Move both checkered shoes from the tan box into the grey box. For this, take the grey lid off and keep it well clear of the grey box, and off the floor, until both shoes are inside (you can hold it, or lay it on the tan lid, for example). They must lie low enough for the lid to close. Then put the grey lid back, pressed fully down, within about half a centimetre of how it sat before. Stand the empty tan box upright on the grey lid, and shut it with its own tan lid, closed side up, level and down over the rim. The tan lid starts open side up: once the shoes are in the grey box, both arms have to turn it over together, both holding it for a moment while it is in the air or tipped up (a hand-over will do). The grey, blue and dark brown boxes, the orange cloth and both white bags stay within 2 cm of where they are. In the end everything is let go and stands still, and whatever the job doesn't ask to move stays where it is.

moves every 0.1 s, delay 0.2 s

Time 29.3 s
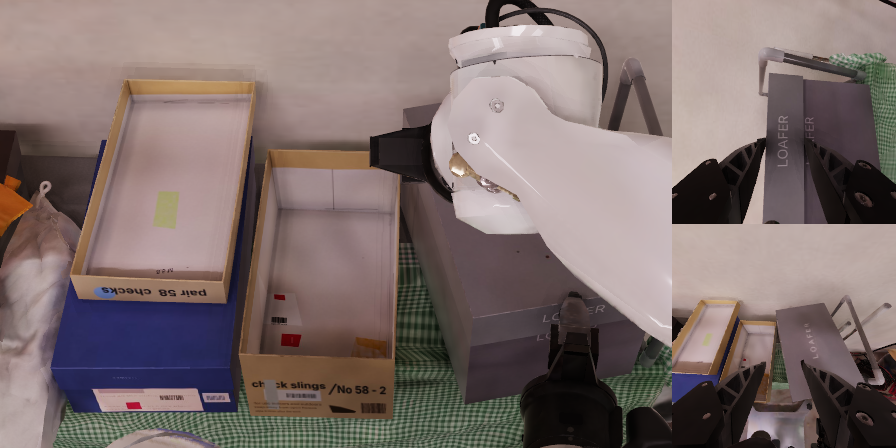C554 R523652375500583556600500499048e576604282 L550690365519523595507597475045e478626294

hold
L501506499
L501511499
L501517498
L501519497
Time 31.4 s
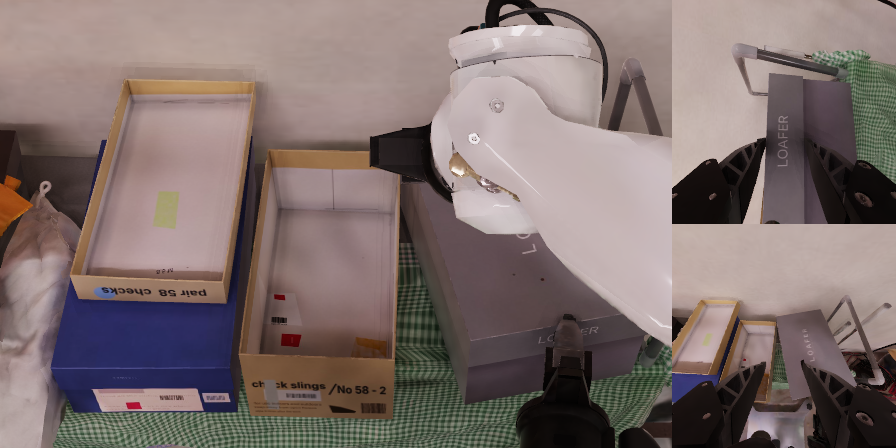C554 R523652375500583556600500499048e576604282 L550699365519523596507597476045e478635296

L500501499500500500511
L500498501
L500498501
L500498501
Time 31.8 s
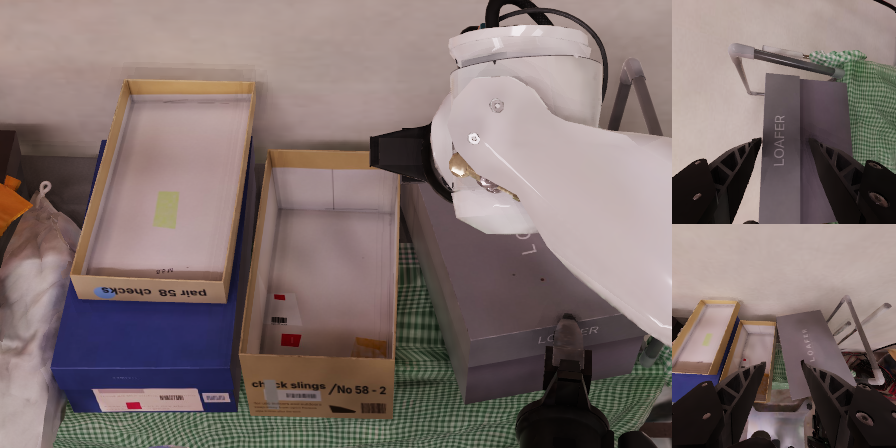C554 R523652375500583556600500499048e576604282 L550700364519523595507597475057e478635296

L498495492
L497493483
L481484472499499498500
Re506512507 L465476466498497496500
Re507515509 L452474485494492490487
R498502499 L446477504490487485487e459465497
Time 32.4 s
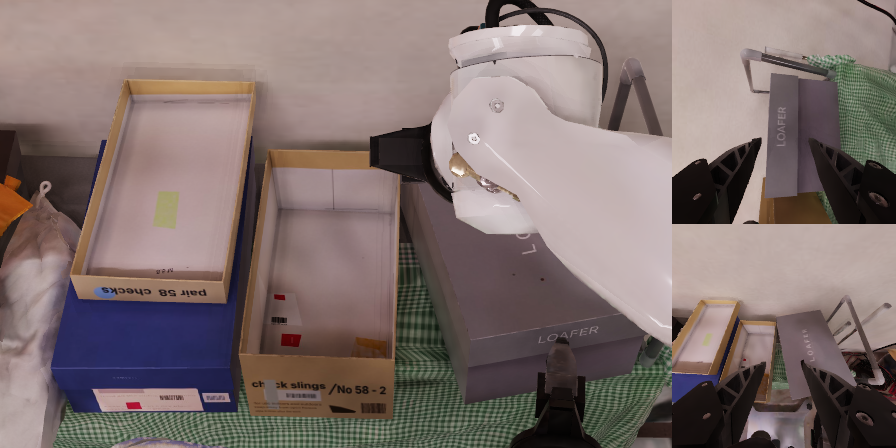C554 R523652375501583556600500499048e576604282 L545697355518524595509596474057e474631297

L441477514489484483481e457463493
L444474514491485484488
Re503509505 L443476514490485483486
Re503510506 L442479513490484483492e446478485
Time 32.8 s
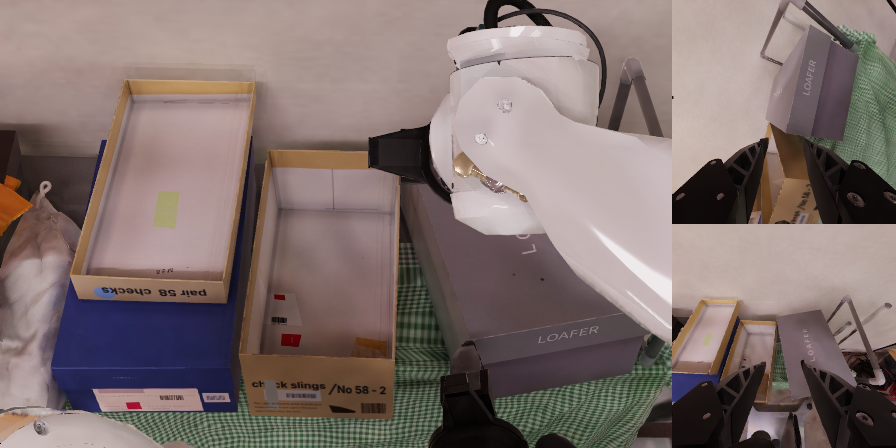C554 R522653375500583556600500499048e578608284 L524690354508536593533587463037e457620296

R499501499 L441480515490484483500e447480480
L441479517490485483500
L439483521490484482500
L439486522490483482500
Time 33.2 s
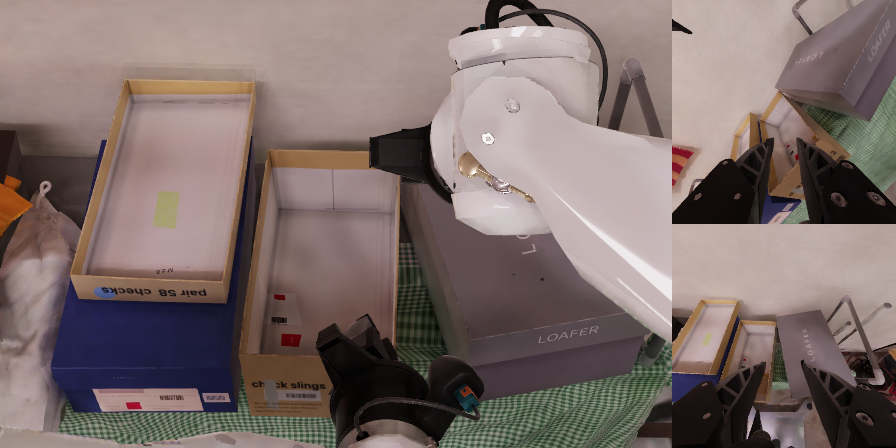C554 R523652375500583556600500499048e579610285 L502684358499551586560569460026e437613290

R496511498499500499495 L438490526489483483500
R492522496499501499495e501512507 L437492529489484483500
R487539492499502499487e500517511 L436496532490484483500
R483548490498502500489 L436500533490484484500e476508486
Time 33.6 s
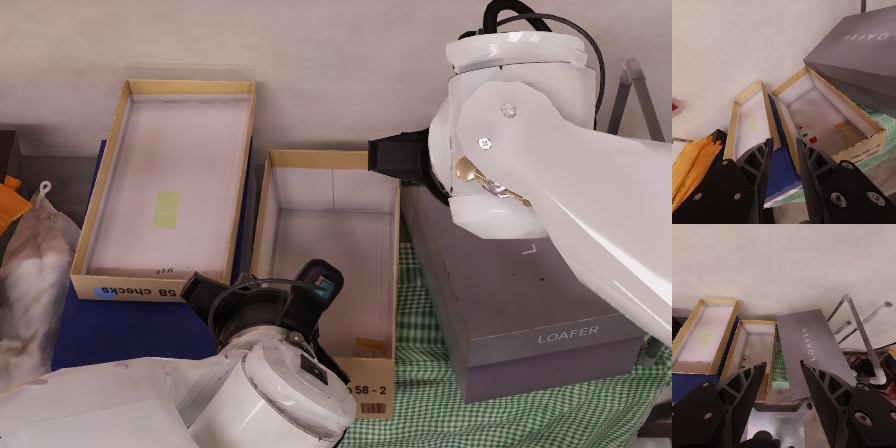C554 R522655375501583556600500498046e579611286 L479681366496565576582545465026e417615283

R483552489497501499484 L438504533490484484500e485507492
R482552489498502499489 L438502534491484485500
R484554493498502499493 L439504535490485485500
R486554496 L440507535489485485500
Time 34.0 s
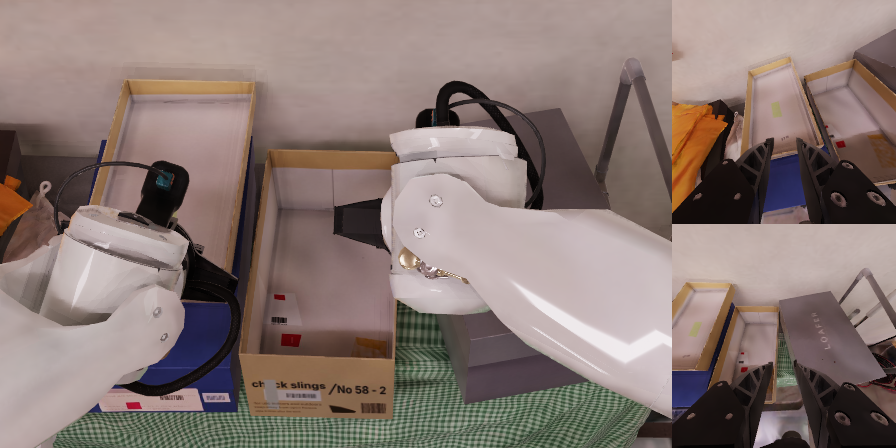C554 R516673372504584555600499494028e577617290 L456682379498577564596520479026e409619279

R493544504 L459515530493490490500
R498533510e493522510 L480522524497495495500
R502516509e496515506 L496518511e512501510
R499507502 L498507504e507495503
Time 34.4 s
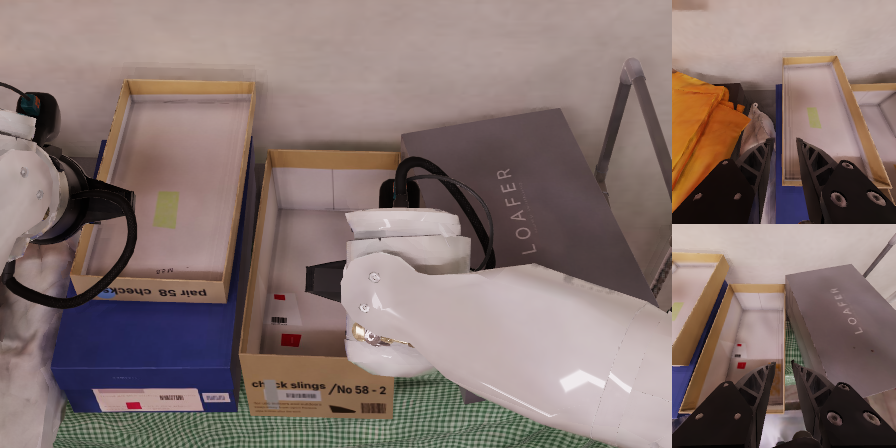C554 R512691372505584554600498494024e574624294 L437685391503584555600501494026e409623282

L499496502
L499495502
L499498501
hold
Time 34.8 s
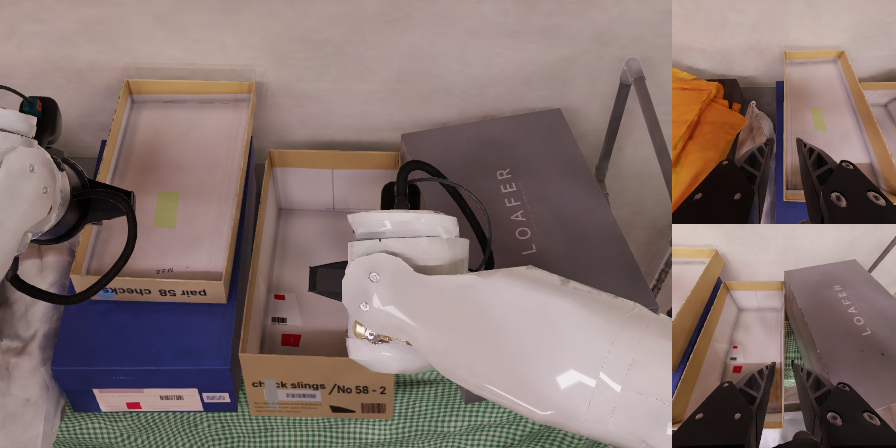C554 R512694373505584553600498493024e574627296 L436689393503584554600500494026e412624284

hold
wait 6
R501512507500501499500 L500511507
R502524515 L499522515
R504533517500501500500 L500531517500500501500
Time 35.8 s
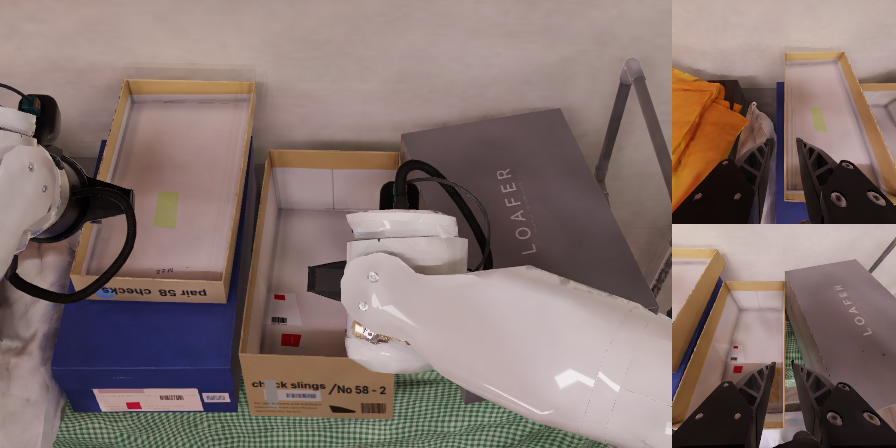C554 R512694374505584553600498493024e573627296 L436688393503584554600500494026e412624284

R505533518 L500532518
R504522512 L501523511
R503511505 L501514505e511502507
R502503502500501500477 L501506502500500500473e507497503
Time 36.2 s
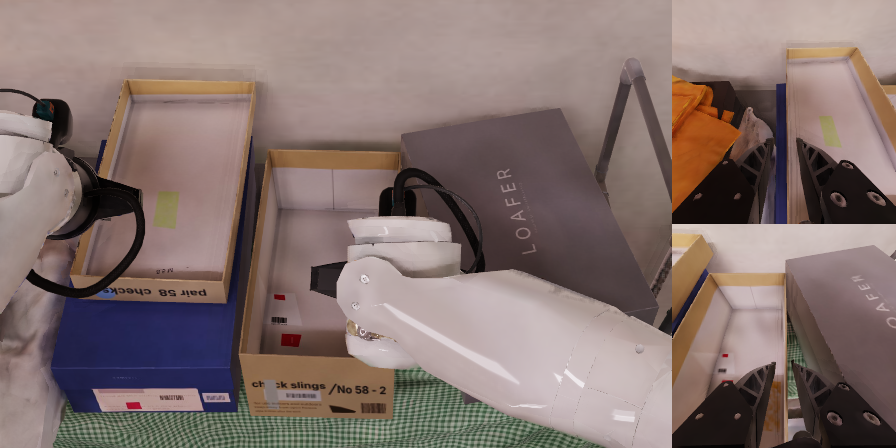C554 R512705381505584554600499493024e570633298 L436698401503584555600501494026e417629290

R501502501500501500477 L500500501500500501473
R501501501500501500490 L501498500500500500487
hold
hold
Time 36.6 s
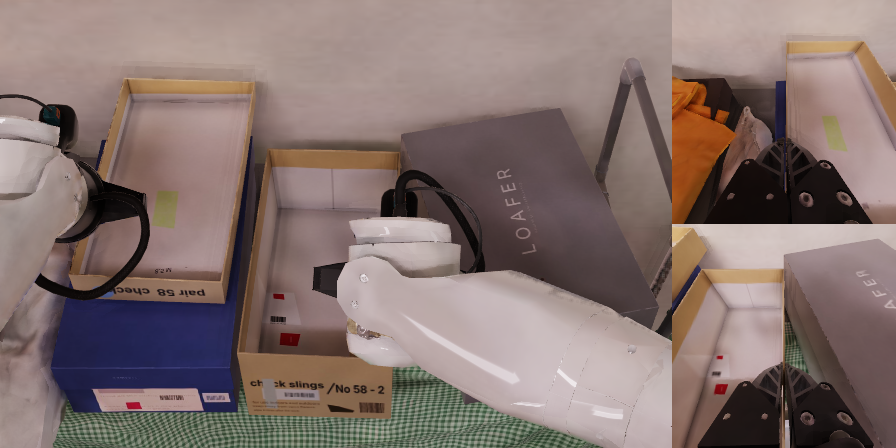C554 R513707382506584554600499492002e569634299 L436700402502584555600501494002e420629291

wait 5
R500486501 L494488496
R499472503500499499499 L489474493
R495449509 L491463493502498490498
R494436511502498501499 L499461492503497480498
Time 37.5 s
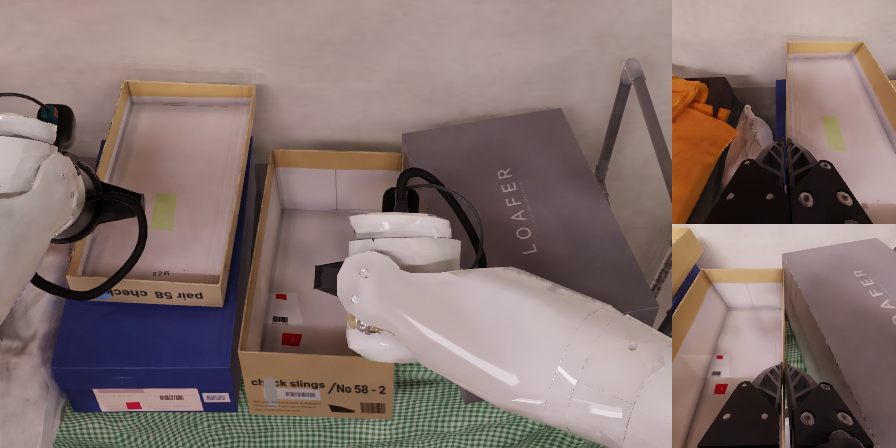C554 R513706381506585553600498491002e569634299 L436700401503584554600501494002e419628291

R494430513502498501499 L505471492502496475498
R496431512 L509481493502496475498e481499485
R517449513502497501499 L514489494502496475498e483502486
R540466514502494502499e529496492 L515489494503496475498
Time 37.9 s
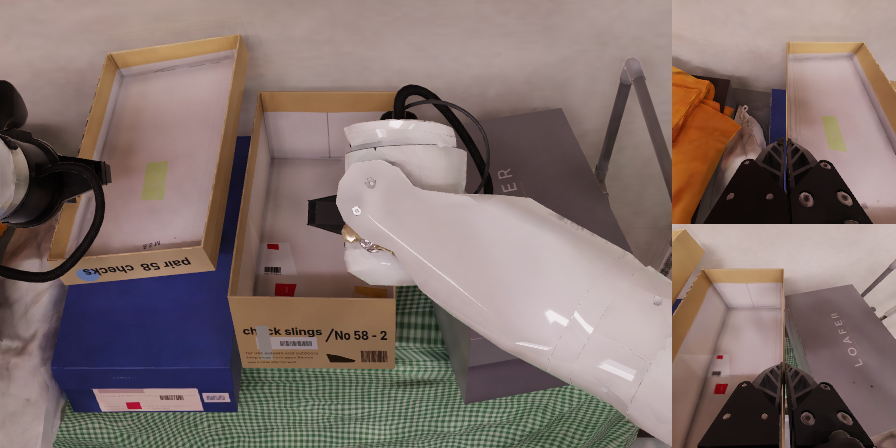C554 R512682385506585552600497494002e567625297 L437686397523580556596474498002e410625283

R561484514501494501499e542503490 L520489495503496474498
R560493512501493502499 L522490494502496474498
R561498511500492501499 L527490494502496474499
R562499511500493501499 L529490494502496474498
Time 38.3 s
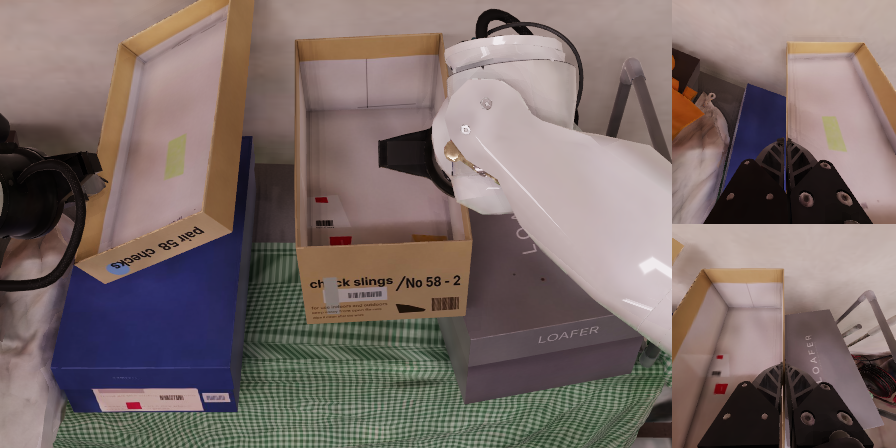C554 R528671390500584554600498503002e575623293 L445682394547565560581441501002e403628278

R561499512500494502499 L532491494502497475498
R561500511500493502499e512482486 L534491494502496475498
R544508506500497499499 L536491494502496474498
R529517502501499498499 L535492493502497474498
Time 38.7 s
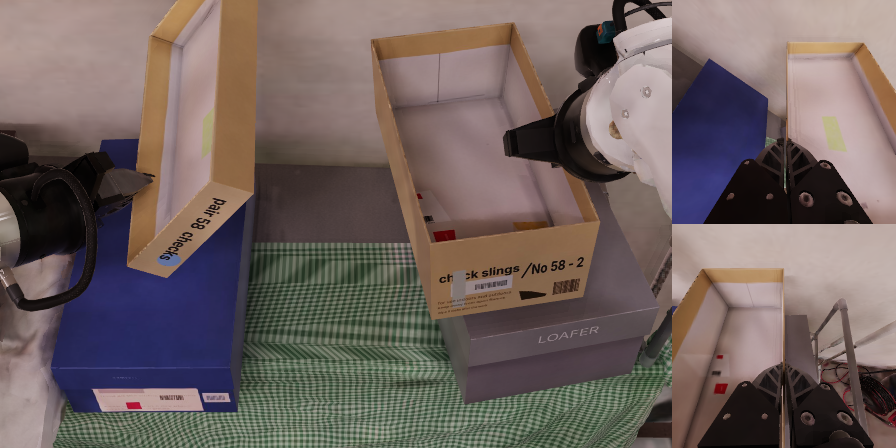C554 R551672395491584553599501515002e587625289 L458677392563542565554416502002e398634275

R509517499e503495496 L534493493502497475498e495528500
R501511498e497490497 L535493493501496475498e497531501
L528497494500497479498
L523501495500498484498
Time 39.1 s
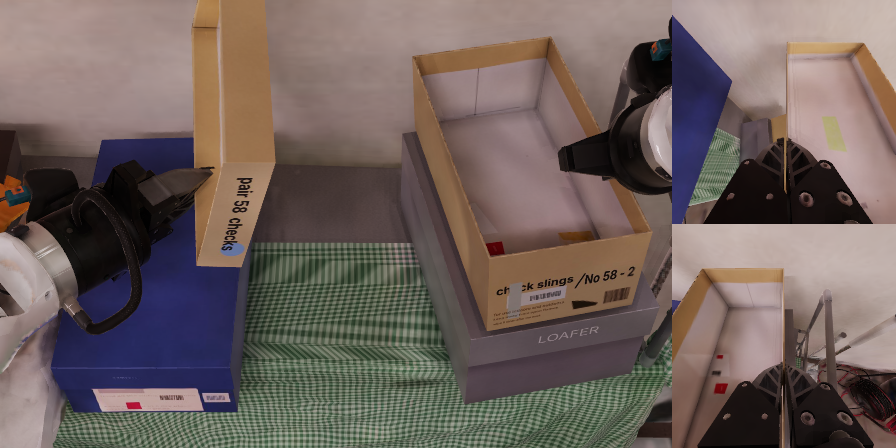C554 R561678396490584553598501517002e589622287 L472671390570514570519402500002e396641274

R498498500500500500521 L511500498501498491498
R498498500500500500521 L505504498
R499499500500500500515
L499497501
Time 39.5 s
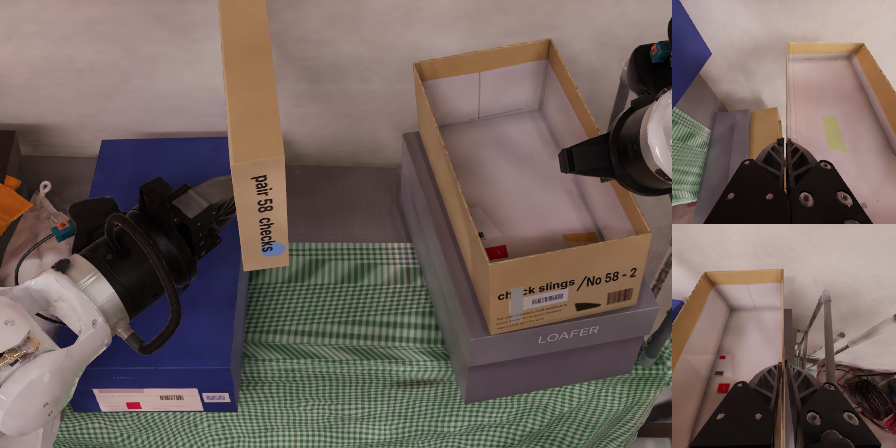C554 R561678396491584553599500517013e588621286 L480671388570501572501400500002e396650275

L499498501
L499497501
L499498501
L499498501
L499498502
L499498502
L499497501
L499497501
L499497501
L499497501
L499497501
L499497501
L499497502
L499497502
L499498501
L500498501
L500498501
R502487493 L500498501
R503475485 L500498501
R495461474505499501500 L500498501
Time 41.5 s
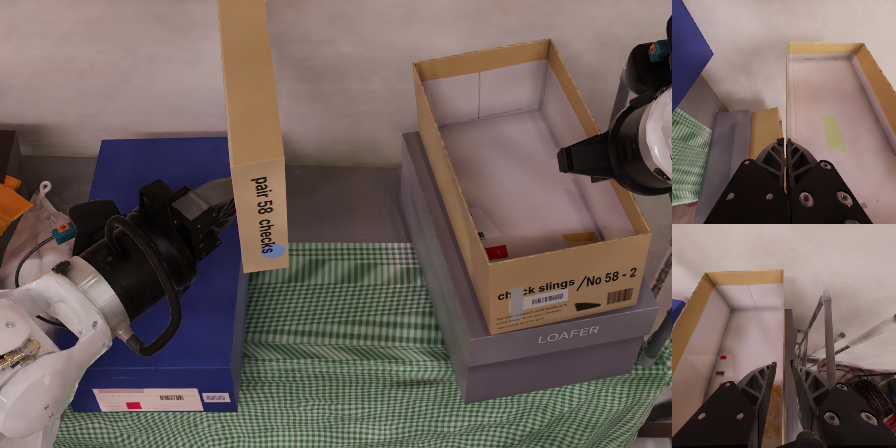C554 R561677395491585553599500517022e589620285 L480671389569501572501400500002e396650275

R487456464508499502500e524470460
R469464460515498504519e529475454
R459476460521498503519
R449488455521496504524
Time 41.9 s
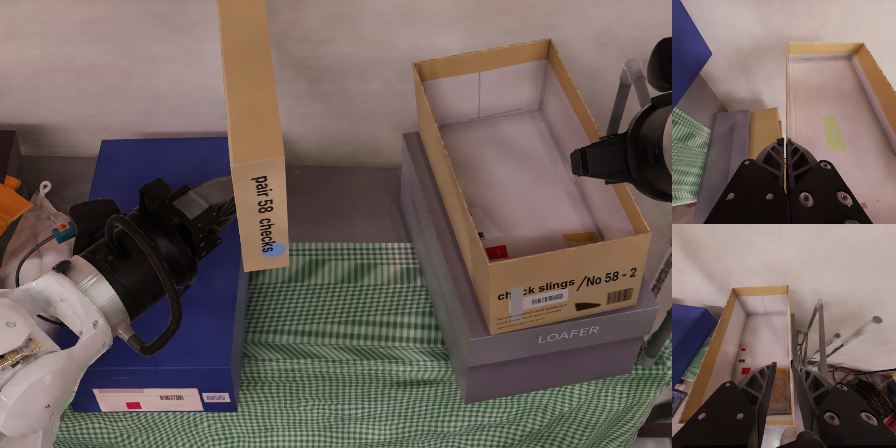C554 R558662385489579561599501517026e597613275 L480671389569500572501400500002e396650275

R446488456522495505515
R445488459523496505509
R444491460522496505500
R441496464520496504500
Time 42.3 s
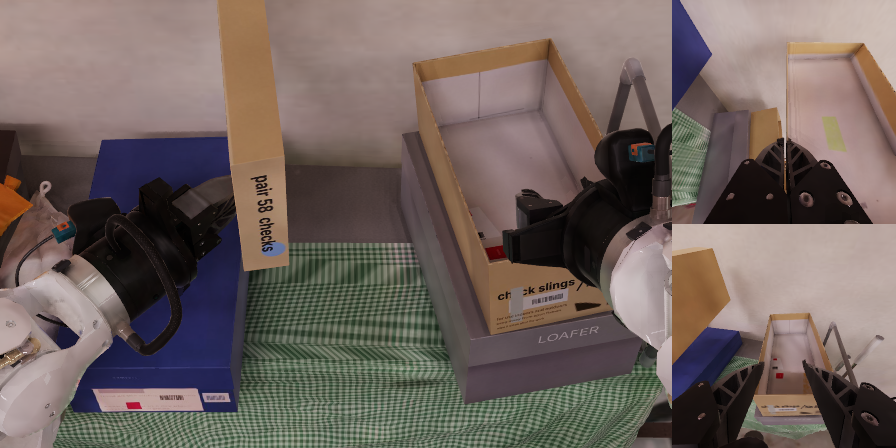C554 R540654369483554583598502519053e606612263 L480671389569500572501400499002e396650275

R439500469519496504500
R434506476518496503500
R434511481516496503500
R432513485515496502500
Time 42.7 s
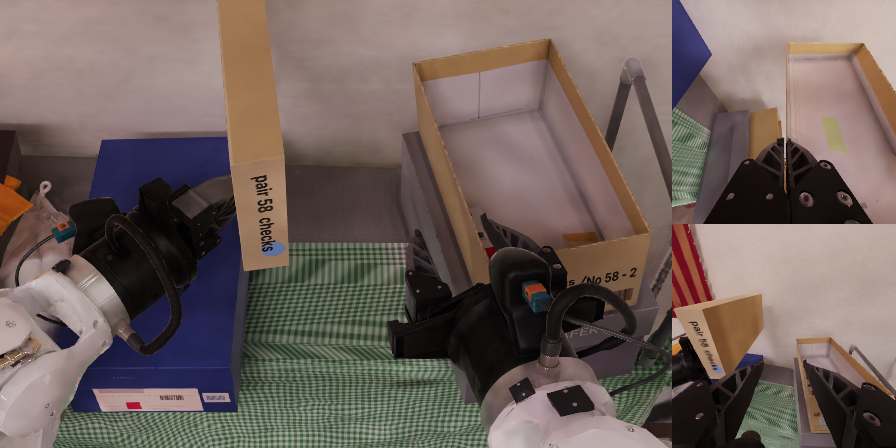C554 R520650358478527594598503522054e604611266 L480671389569500572501400499002e396650275

R434513489515497502500
R449510503509498501500
R465508516
R484501514
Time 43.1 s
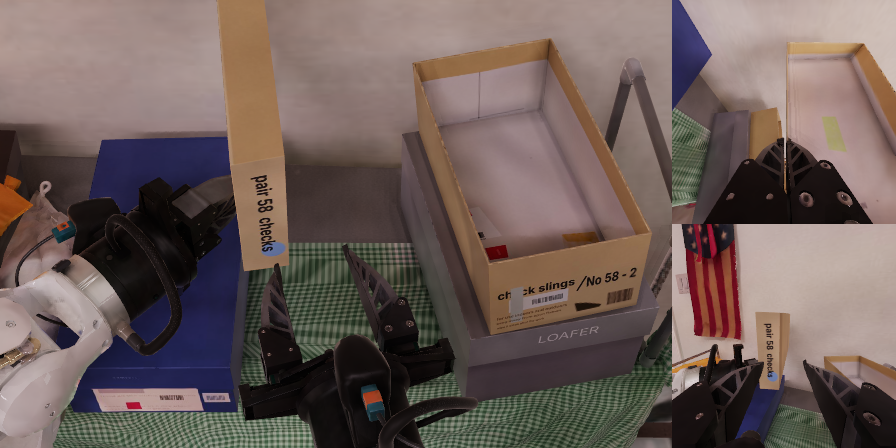C554 R491653353474500597597501526054e575607285 L480671389569500572501400499002e396650275

R494501504e492498501
R499502499e496496498
hold
hold
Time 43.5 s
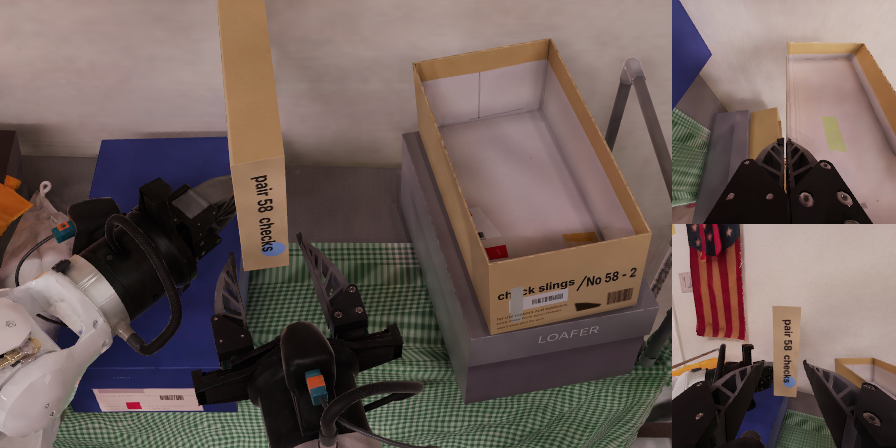C554 R485654356474500597597501526054e567609288 L480671389569500572501400499002e396650275

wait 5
R499500509500499501500
R498500518
R500500525
R499500524501500501500
